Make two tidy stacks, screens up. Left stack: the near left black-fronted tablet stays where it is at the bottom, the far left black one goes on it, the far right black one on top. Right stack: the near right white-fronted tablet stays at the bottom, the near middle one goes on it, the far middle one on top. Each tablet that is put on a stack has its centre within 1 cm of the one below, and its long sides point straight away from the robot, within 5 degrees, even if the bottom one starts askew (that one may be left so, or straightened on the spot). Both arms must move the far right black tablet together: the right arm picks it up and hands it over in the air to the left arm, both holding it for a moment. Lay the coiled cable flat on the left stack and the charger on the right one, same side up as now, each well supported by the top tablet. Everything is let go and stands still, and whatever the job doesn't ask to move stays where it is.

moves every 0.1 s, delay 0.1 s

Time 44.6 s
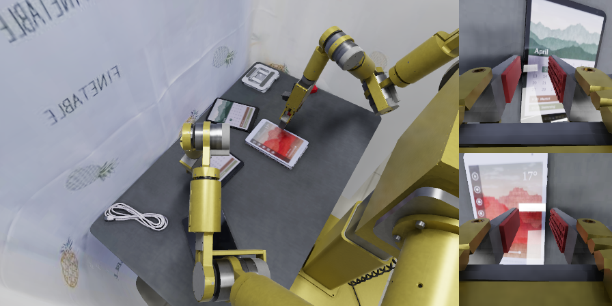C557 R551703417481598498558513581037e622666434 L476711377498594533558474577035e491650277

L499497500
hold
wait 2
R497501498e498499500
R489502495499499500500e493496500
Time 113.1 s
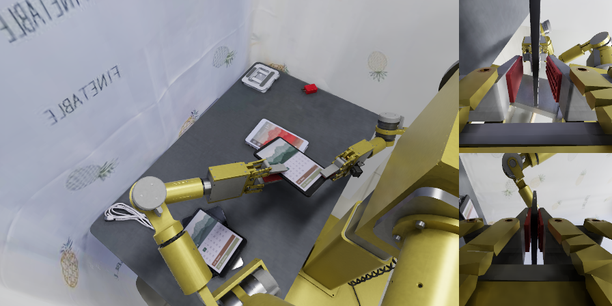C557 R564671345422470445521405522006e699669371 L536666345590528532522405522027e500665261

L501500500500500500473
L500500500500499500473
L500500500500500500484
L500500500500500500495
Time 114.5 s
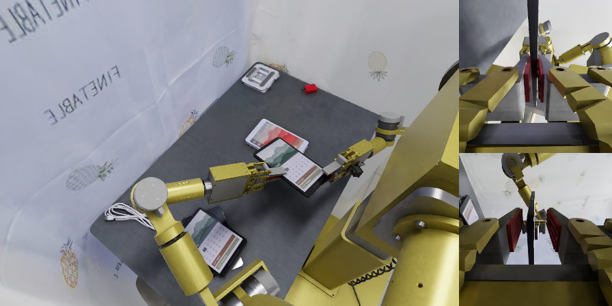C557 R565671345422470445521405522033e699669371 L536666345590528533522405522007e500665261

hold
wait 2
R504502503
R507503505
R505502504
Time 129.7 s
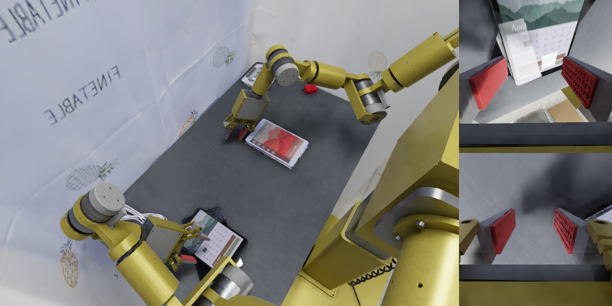C557 R507713416468594493594533507047e605659418 L481702304556582507553457573063e488656258

R590497617505552483500e509503509
R601494596504551483500e508502508
R605491572502549484500e507501507
R602490549501547485500e507502506
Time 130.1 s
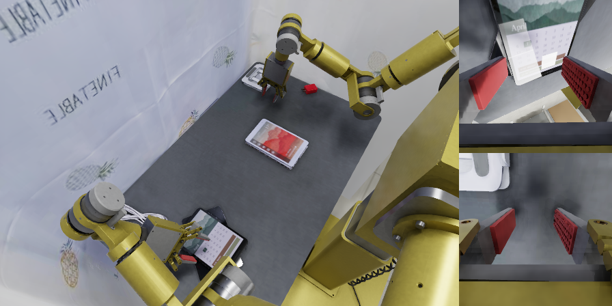C557 R547711462498599514578510439047e608660422 L481702304556582507553457573063e488656258

R592489529501541487500e506502505
R575489515501533489500e505502503
R554492506500525492500e504501503
R530495501500515496500e502501502
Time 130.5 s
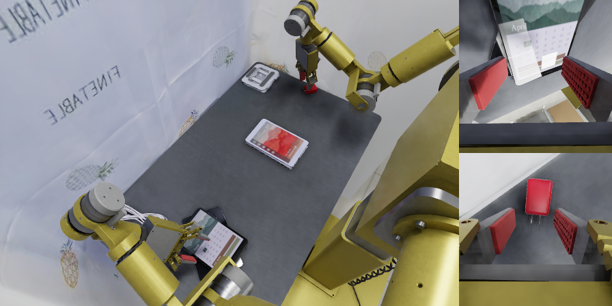C557 R583707474523597509534500406047e610661424 L481702304556582507553457573063e488656258

R510498500500505499500e501501500
hold
hold
hold
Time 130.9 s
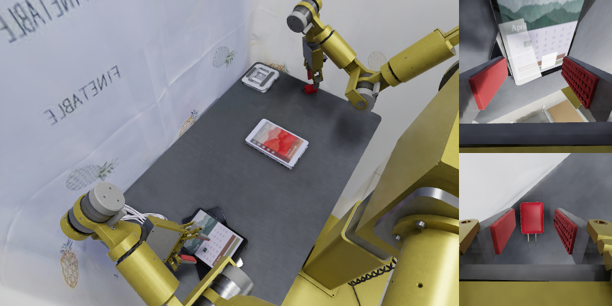C557 R588706474526596507525500403047e611661424 L481702304556582507553457573063e488656258

hold
L497501505499499500500e498497502
L490503516497496502500e494491507
L481506529495493506500e489484512
L471510539494491510500e485476516
L461512542493489513500e483469519
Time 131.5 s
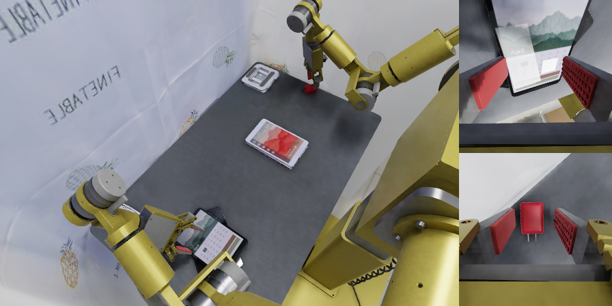C557 R588706474526596507525500403047e611661424 L475704313551586507549465580063e484651261

L451512540492488516500e482464521
L441511535491487519500e483460522
L434507527492486520500e486459521
L432502519494487520500e489462518
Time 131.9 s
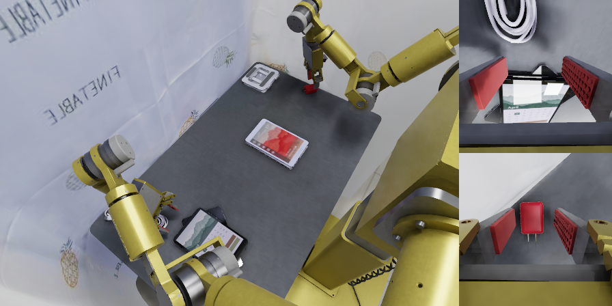C557 R588706474526596507525500403047e611661424 L453710330527596504538486591063e478637269

L436496511496489519500e492468514
L448493505497492516500e494475509
L468495502498496510500e497484506
L487497500499499503500e499492504
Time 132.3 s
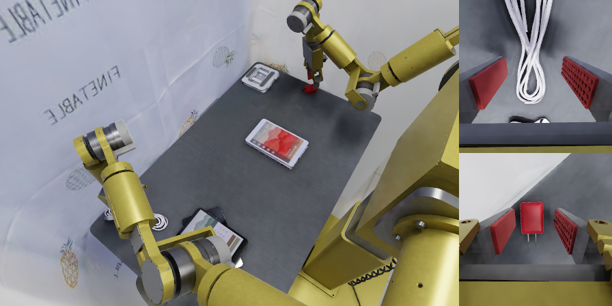C557 R588706474526596507525500403047e611661424 L429709334502600501526499597063e474625275

L498499500
hold
hold
hold
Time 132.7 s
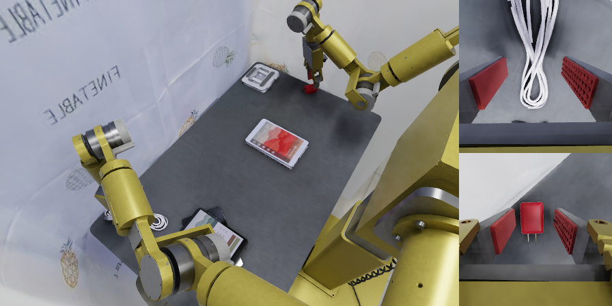C557 R588706474526596507525500403047e611661424 L427709334500600500525500597063e474623276

R500505501500499500509 L500504500500500500511
R499510502500498500509 L500509501500500500511
R500511502500498499514 L501511501500500500517
R500511502500498499510 L501511501500500500512
R500511501500499500507e511505508 L501512500500500500509
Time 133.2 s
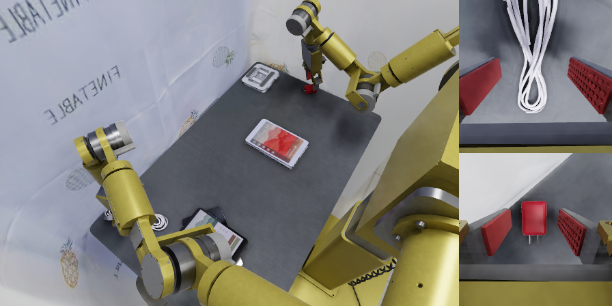C557 R588709475526596508527500404058e612662424 L426712335500600500525500597076e475624276

R500511501e513506509 L501512500
R502510502 L501510500
R500509500 L501508500
R500507500 L500507500
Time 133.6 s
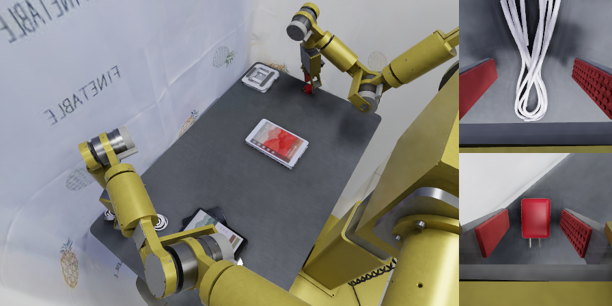C557 R588714475526596508528500404061e615664426 L427716335500600501525499597081e475625277

R501506500e507503506 L500507500
R500503500500500500495e507502506 L500504500500500500495
R501501501500499500495 L500501500500500500495
R500500500500500500495 L500500499500500500495
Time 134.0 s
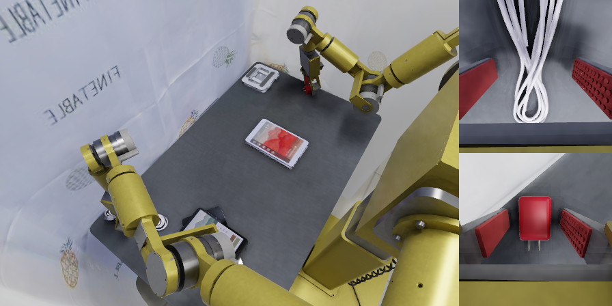C557 R588716475526596507528500404059e617664427 L427718335500600501525499597079e476625277

R500500500500500500490 L500500499500500500490
R500500500500500500490 L500500500500500500490
R500500500500500500490 L501500500500500500490
R500500500500500500490 L500500500500500500490
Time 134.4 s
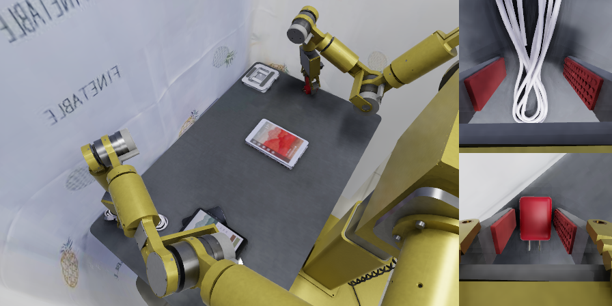C557 R588716475526596508528500404046e617664428 L427718335500600501525499597065e476626277

R500500500500500500490 L500501500499500500490
R500500500500500500490 L500500500500500500490
R500500500500500500490 L500499501500500500490
R500500500500500500495 L500501499500500500490
